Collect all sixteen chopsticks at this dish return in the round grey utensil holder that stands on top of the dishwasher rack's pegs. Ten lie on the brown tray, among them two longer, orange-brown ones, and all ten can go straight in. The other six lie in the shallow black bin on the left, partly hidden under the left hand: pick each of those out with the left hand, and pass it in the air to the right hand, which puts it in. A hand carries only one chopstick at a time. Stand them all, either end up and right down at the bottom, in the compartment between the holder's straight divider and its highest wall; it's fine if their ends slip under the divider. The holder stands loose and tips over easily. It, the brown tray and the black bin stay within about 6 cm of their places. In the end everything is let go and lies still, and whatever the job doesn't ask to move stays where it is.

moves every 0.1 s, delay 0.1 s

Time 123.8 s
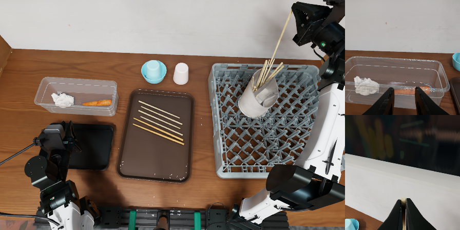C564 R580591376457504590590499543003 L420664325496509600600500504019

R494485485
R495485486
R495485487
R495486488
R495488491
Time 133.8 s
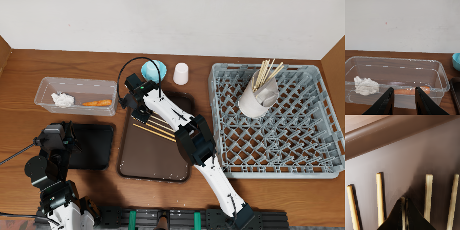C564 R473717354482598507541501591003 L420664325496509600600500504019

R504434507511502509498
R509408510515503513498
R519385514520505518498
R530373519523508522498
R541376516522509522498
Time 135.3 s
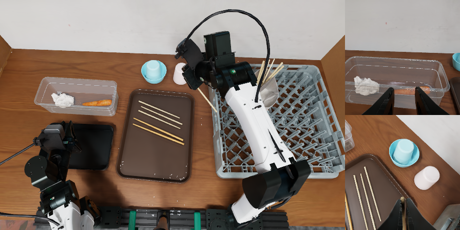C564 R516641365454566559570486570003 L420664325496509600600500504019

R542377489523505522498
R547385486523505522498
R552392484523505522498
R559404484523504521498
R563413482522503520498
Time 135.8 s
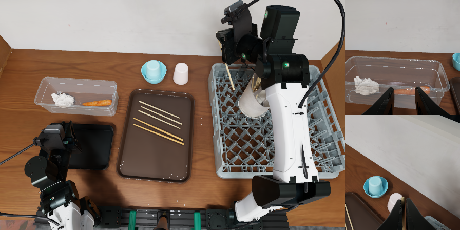C564 R539611372453539579582488556003 L420664325496509600600500504019

R566427481521502519498
R564438480520501517497
R552457479515499515497
R541468480511497514497
R522472480508496511497
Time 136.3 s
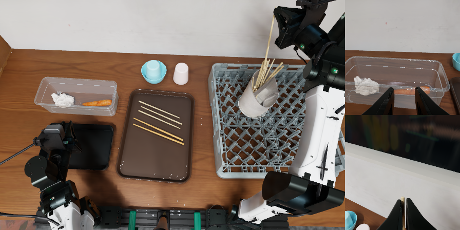C564 R572595376459508591590492542003 L420664325496509600600500504019

R511475481505495508497
R500479483503495506498
R496480484503496503497
R494482485503497502497
R494482485503498501497
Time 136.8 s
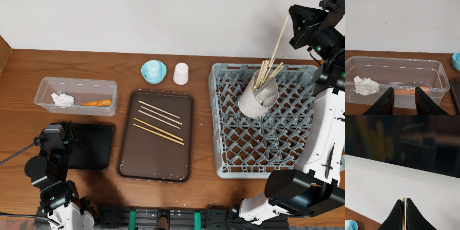C564 R579593375457501590590498543003 L420664325496509600600500504019

R494481485503498500497
R494479485504498500497
R494479486504499500497
R495480487504499499497
R495480487504500498497
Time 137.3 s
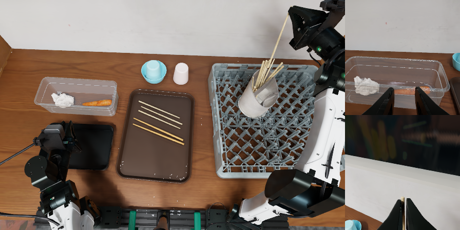C564 R579593375455501589589500545003 L420664325496509600600500504019

R495482489504500498497
R496487493503500499497
R498495497
R501502502
R501503503
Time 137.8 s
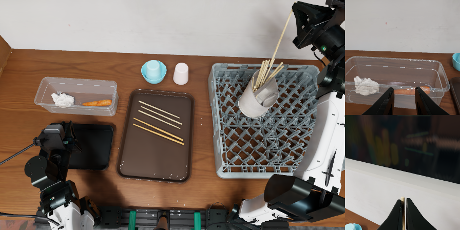C564 R577587371455498589589497545003 L420664325496509600600500504019

R501503503
R501503503
R501503503
R501503503
R501503503
R501503502
R501503502
R501503502
R501507502
R501512502
R501528502
R500540501
R499549497
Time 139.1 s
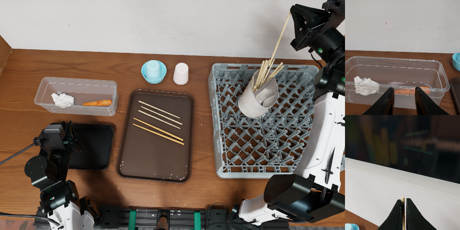C564 R578592373455497589589496545003 L420664325496509600600500504019

R497553494
R498554491
R499555490
R502553489
R503551488
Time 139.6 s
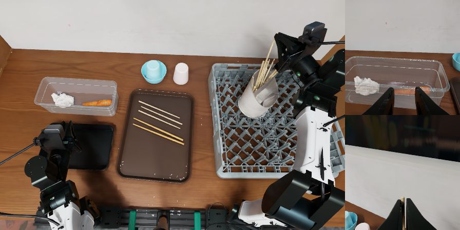C564 R578615372455497589589497545003 L420664325496509600600500504019

R504548487
R503545487
R502538488
R501534490
R501528492
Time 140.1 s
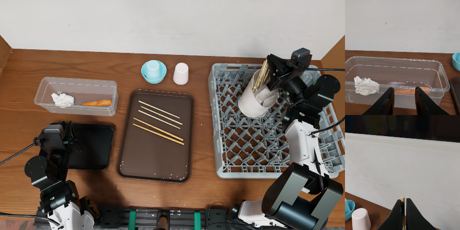C564 R580632369456497590590496544003 L420664325496509600600500504019

R501526494
R501521496497499501516
R501518497497499501516
R501515498497499501511
R501513498497500501500
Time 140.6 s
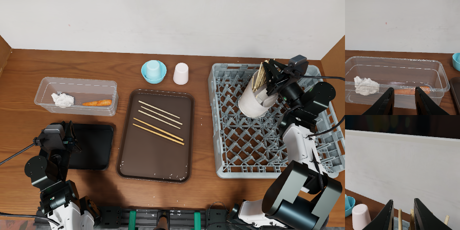C564 R580635367455496589589495544017 L420664325496509600600500504019

R502508498497500501500
R502503497497500501500
R503485494
R503466491
R481457484496495491500
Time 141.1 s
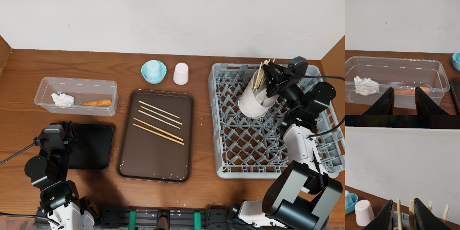C564 R581638367456501590590501544017 L420664325496509600600500504019

R457454477494490483500
R435470475495485474500
R424486479498481469500
R426509488498483469500
R433521495498487471500
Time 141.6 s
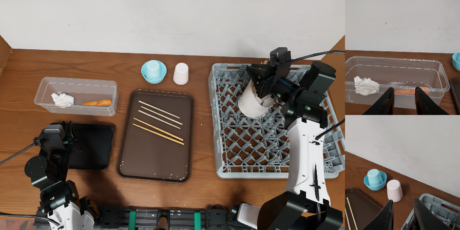C564 R560634359443529577581504559017 L420664325496509600600500504019

R439530500498490474500
R443537505496493478500
R445545508494494480500
R446552509491495482500
R446553508491496482500
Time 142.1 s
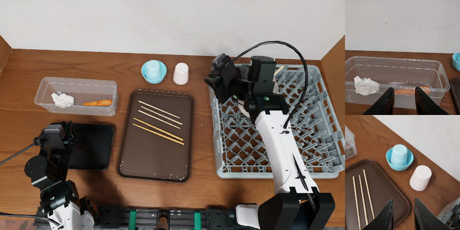C564 R531650358440551561567491574017 L420664325496509600600500504019

R445551508491496483500
R444547508492496483500
R444545509492495484500
R444545509492496485500
R443546509492496485500
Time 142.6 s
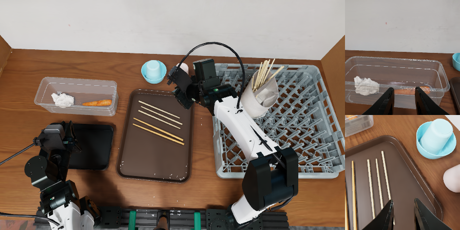C564 R504673359446572544555490583017 L420664325496509600600500504019

R442546508491495485500
R441546508491495486500
R442545508492495487500
R444546507493495488500
R459545505494496489500
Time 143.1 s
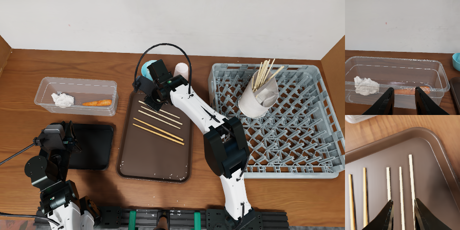C564 R479695361458587525544495590017 L420664325496509600600500504019

R473543503494498491500
R488532502496500493500
R495521502498500496500
R499508501
R499501501
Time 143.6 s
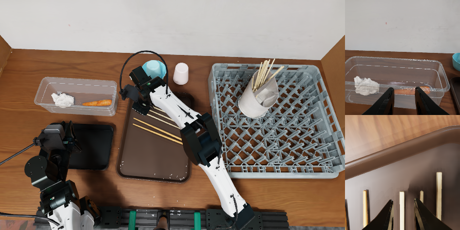C564 R470710361467593516541499591017 L420664325496509600600500504019

hold
hold
hold
hold
R499502500
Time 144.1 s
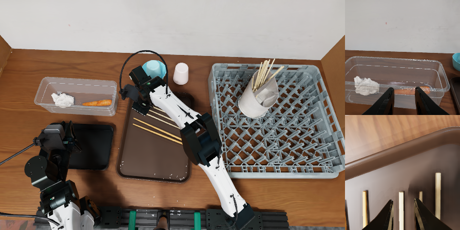C564 R470710361467593516541499591017 L420664325496509600600500504019

R500503500
R500502500
hold
hold
hold
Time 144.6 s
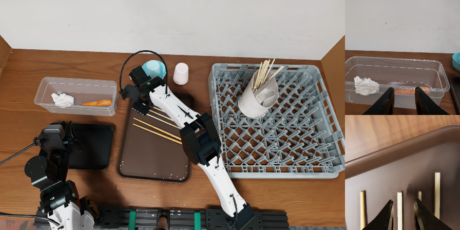C564 R470710362468593516541498591017 L420664325496509600600500504019

hold
R500503499
R500506499499500499500
R501512497498500498500
R502518497497499498500
R502519496497499498500
R502517496497499498500
R501513497497500498500
